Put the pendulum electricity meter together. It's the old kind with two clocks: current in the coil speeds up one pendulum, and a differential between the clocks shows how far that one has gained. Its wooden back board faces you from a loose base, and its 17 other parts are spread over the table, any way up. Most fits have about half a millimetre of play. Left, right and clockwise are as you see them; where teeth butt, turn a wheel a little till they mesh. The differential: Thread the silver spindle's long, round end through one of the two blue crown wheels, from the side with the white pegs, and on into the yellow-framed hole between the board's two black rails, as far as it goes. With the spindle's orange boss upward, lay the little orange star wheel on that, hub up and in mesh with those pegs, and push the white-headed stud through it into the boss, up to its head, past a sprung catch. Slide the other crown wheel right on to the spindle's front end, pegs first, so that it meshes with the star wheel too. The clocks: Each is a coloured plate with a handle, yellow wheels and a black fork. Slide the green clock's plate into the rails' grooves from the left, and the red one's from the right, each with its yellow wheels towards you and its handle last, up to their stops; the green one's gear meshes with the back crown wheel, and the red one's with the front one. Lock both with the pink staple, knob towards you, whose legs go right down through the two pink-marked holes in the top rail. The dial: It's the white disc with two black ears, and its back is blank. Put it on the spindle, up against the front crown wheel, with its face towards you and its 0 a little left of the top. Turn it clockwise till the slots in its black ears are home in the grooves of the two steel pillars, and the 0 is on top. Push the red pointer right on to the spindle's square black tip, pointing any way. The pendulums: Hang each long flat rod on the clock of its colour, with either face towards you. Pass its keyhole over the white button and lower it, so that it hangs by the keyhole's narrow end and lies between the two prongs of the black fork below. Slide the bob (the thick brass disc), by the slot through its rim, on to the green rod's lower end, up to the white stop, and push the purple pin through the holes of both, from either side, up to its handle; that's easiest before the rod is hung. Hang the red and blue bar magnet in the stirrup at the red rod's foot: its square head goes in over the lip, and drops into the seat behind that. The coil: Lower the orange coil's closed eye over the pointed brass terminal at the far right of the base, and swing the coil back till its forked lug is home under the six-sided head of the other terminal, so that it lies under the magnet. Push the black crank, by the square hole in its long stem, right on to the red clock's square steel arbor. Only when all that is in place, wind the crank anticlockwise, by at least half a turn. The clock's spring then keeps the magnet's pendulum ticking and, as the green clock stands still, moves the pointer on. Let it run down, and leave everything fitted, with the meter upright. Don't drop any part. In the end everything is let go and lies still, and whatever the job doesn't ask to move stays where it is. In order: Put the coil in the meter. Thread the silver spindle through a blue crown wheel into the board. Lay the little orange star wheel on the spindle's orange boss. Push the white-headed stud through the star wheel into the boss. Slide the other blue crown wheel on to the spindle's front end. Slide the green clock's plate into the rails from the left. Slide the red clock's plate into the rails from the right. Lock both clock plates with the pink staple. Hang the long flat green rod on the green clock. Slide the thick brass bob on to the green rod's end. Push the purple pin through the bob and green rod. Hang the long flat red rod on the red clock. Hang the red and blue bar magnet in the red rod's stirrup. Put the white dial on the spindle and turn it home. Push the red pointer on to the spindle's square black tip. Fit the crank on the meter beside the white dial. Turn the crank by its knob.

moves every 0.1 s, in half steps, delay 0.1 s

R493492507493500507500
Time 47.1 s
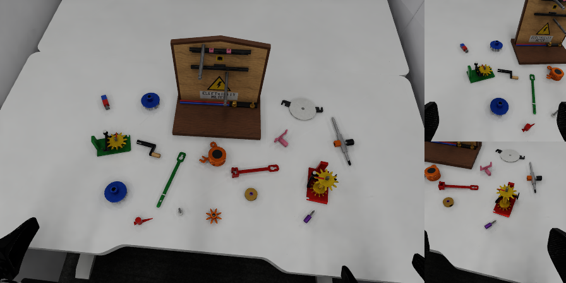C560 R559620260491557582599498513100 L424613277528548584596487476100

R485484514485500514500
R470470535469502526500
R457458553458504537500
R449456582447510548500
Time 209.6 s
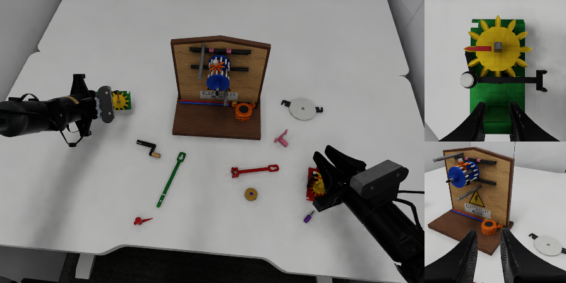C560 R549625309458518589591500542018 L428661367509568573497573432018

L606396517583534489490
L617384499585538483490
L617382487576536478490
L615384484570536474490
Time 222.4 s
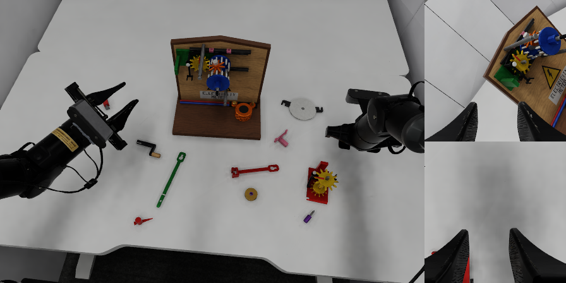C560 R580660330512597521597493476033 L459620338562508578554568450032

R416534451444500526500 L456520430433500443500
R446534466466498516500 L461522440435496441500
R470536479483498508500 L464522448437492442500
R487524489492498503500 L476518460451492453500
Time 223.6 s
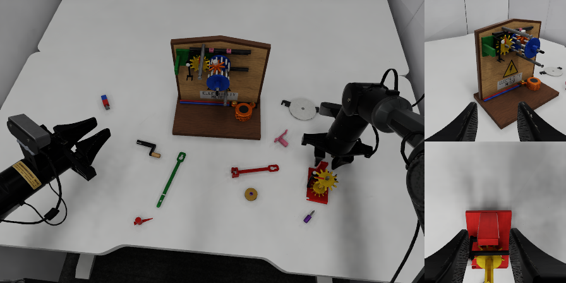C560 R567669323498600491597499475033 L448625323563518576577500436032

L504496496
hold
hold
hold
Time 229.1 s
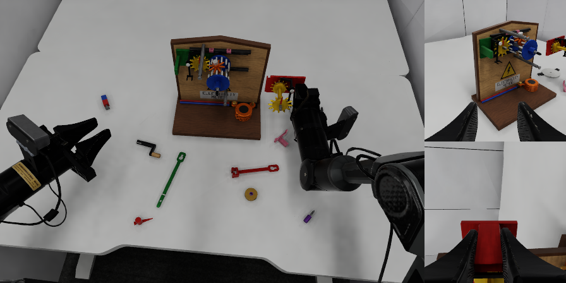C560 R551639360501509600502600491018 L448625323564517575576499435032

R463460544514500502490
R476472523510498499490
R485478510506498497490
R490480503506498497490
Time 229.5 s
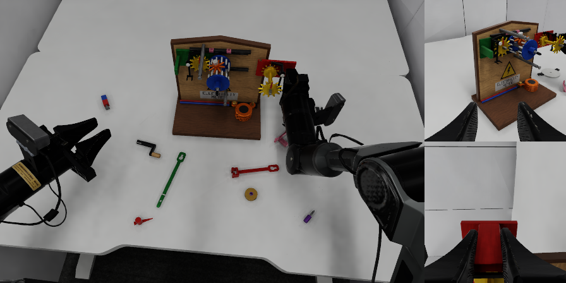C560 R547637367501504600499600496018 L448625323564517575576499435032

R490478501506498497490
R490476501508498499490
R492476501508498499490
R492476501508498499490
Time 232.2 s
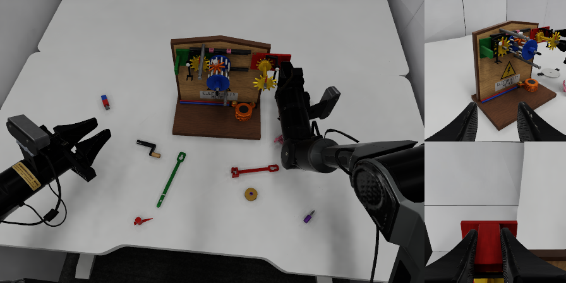C560 R543633369500500600500600500018 L448625323564517575576499435032

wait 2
R496498502
R494500505
R494500503
hold
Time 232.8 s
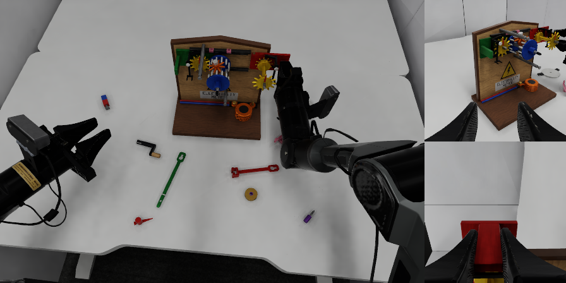C560 R543633369499500600500600500018 L448625323564517575576499435032

hold
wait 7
R496500500
R490500501
R486500502
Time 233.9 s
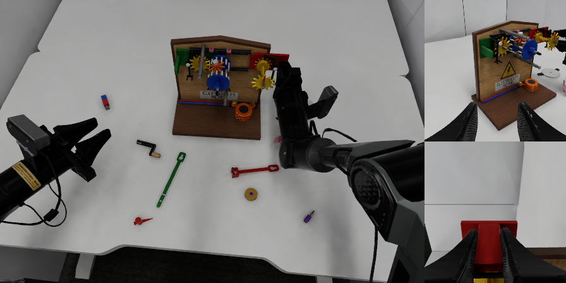C560 R542634369499500600500600500018 L448625323564517575576499435032

R484500502
R486500502
R486500502
R490500501
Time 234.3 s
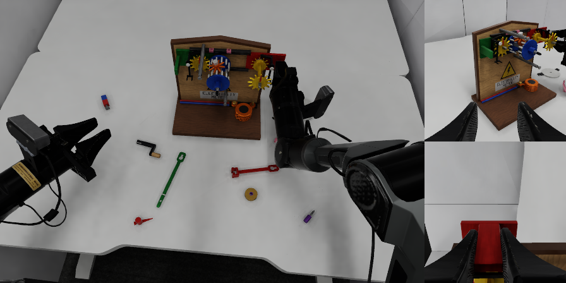C560 R540634369500500600500600500018 L448625323564517575576499435032

R492500501
R496500500
hold
hold
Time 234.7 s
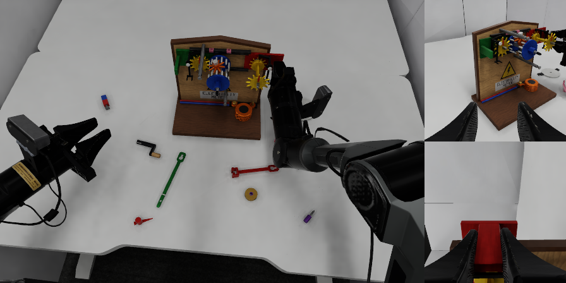C560 R539634370500500600500600500018 L448625323564517575576499435032

hold
R492500501
R484500502
R478500502
R476500503
R476500503
R476500503
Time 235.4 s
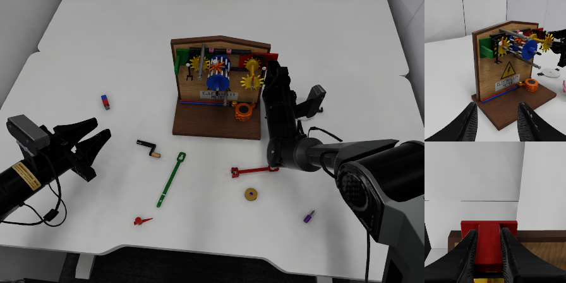C560 R536634370499500600500600500018 L448625323564517575576499435032

R476500503
R478500502
R486500502
R488500501500498500490
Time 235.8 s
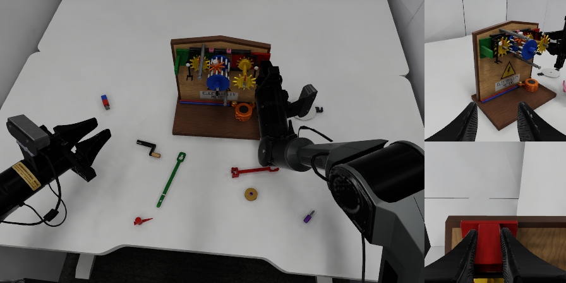C560 R532634370499500600500600500018 L448625323564517575576499435032

R488500501
R486500502
R486500502
R488500501
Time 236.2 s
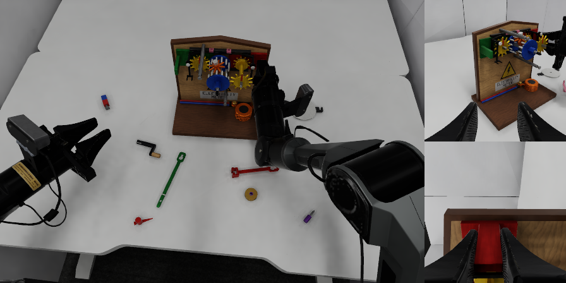C560 R530634371498500600500600500018 L448625323564517575576499435032

R490500501
R490500501
R494500501
R496500500
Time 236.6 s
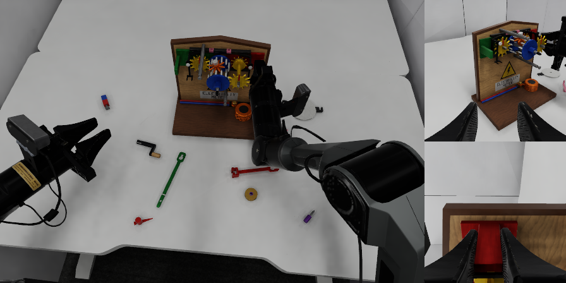C560 R528634371499500600500600500018 L448625323564517575576499435032

R496500500
R496500500
R496500500
R496500500
R496500500
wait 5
R498500500500500500516
R498500500500500500516
R496500500500500500513
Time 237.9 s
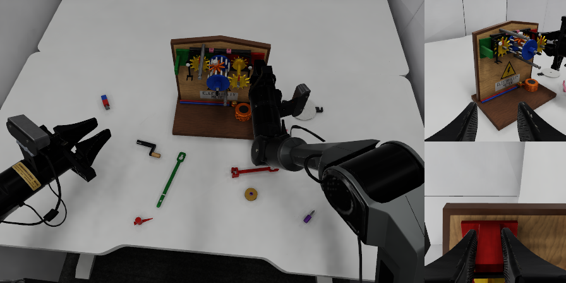C560 R528633371499500600500600500025 L448625323564517575576499435032

R504508498
R506510497
R506510497
R506510497
R506508497
R506508497
R504508498
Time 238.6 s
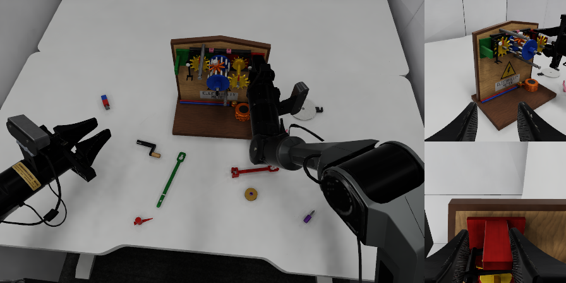C560 R527632371498499600500600501032 L448625323564517575576499435032

R504506498
R502504500
hold
hold
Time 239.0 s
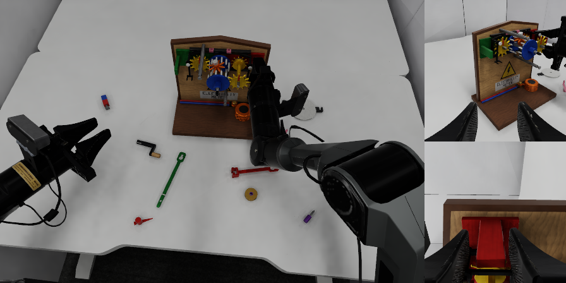C560 R528634371498500600501600500032 L448625323564517575576499435032

hold
R501498492
R500498484
R499498476
R499490472
R498484466
R500486462
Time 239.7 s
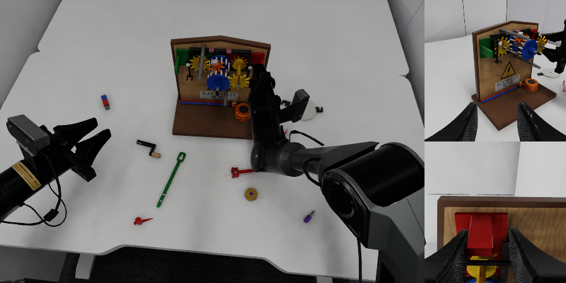C560 R528636367498502600502600498032 L448625323564517575576499435032

R501490454
R502492447502500504500
R528514465485506512500
R553538484470510521500
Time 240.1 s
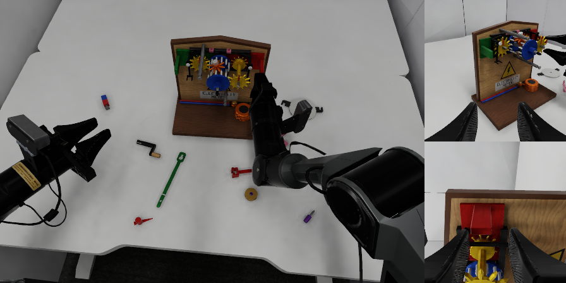C560 R528636360498503600501600497032 L448625323564517575576499435032

R574562500452516535500
R591582504438522543500
R590588494431524554528
R583584487430524560528
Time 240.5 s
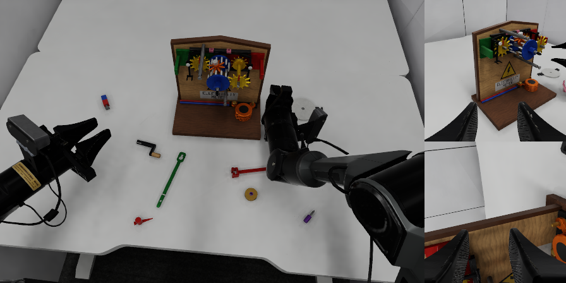C560 R539647358505531595483594470039 L448625323564517575576499435032

R566566475433524566516
R553554466433522570500
R533534454436520573500
R520522445438520575500
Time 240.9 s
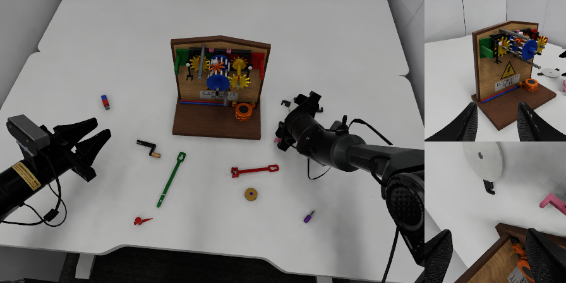C560 R551660353500567575449564442060 L448625323564517575576499435032

R499504440442516579500
R485492439444514580500
R472510463459510565500
R466532488473506547500
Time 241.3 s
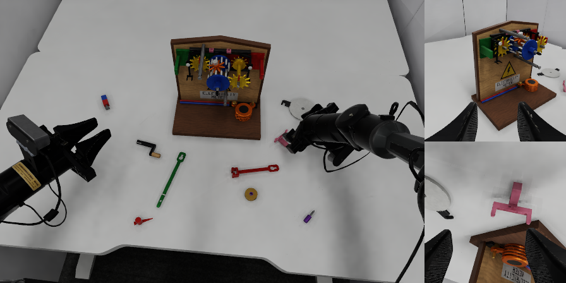C560 R552663344474583550426517435060 L448625323564517575576499435032

R472544505487504526500
R479544510493502513500
R489522509
R495506509
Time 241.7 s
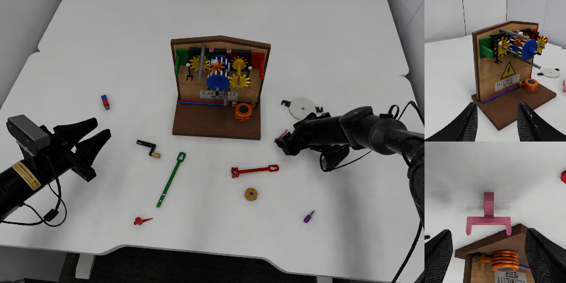C560 R548670343464583543423500436060 L448625323564517575576499435032

R499496508
R499496508
R499496508
R499496506
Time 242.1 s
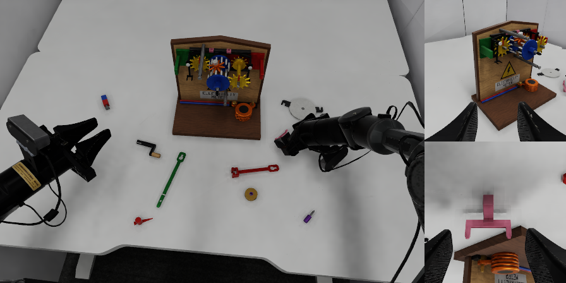C560 R548670343464582543423500436060 L448625323564517575576499435032

R498496504
hold
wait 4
R495510507
R491518511
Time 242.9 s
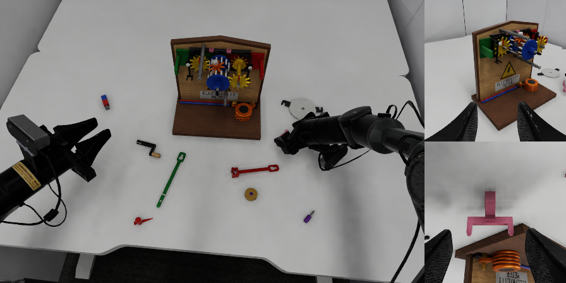C560 R548670344463582544423500436060 L448625323564517575576499435032

R491522511
R493520509500502498500
R497512506
R497510508
